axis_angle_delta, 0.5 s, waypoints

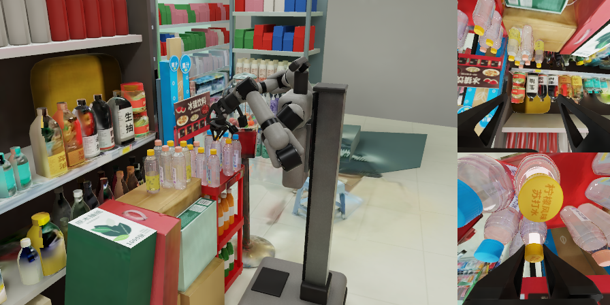R 451 -184 189, 25 -7 -97, 26 97 0, 30. L 279 250 433, 77 -2 -63, 1 100 -2, 89. Camera -345 1682 846, 34 -88 -34, -93 -36 0

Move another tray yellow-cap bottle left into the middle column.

right position: 0.1 0.5 1.2; rotation: 0.02 0.14 -0.99 0.5; gripper: 1.8
left position: 0.0 0.0 0.0; rotation: -0.27 0.22 -0.94 0.1
